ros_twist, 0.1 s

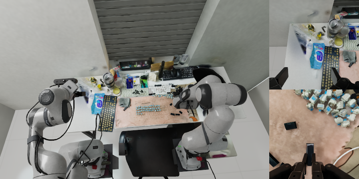R 370 -395 38, 0 0 -100, 50 -87 0, 11. L 349 410 458, 48 1 -88, -1 -100 -1, 88. Camera -110 40 1320, 47 -2 -88, -7 -100 -2

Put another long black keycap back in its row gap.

right_twist: {linear: {x: 0.214, y: 0.028, z: 0.006}, angular: {x: 0.01, y: -0.06, z: 1.14}}
right_gripper: {position: 0.000}
left_twist: {linear: {x: 0.000, y: 0.000, z: 0.000}, angular: {x: 0.00, y: 0.00, z: 0.00}}
left_gripper: {position: 0.088}
